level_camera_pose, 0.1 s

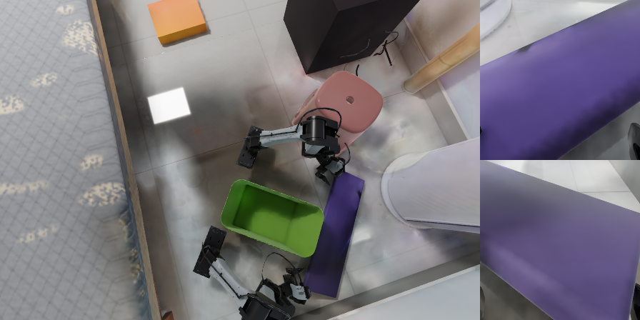R 302 1122 -358, 89 40 22, 26 -2 -97, 98. L 484 1112 130, 61 40 -69, -77 10 -63, 98. Camera 1180, 0 98 19, 100 0 0
R575780160589540522526498403098 L621778283561540431423510437098

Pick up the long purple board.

R579778168590533528537478410098 L619777270554532422416526453098
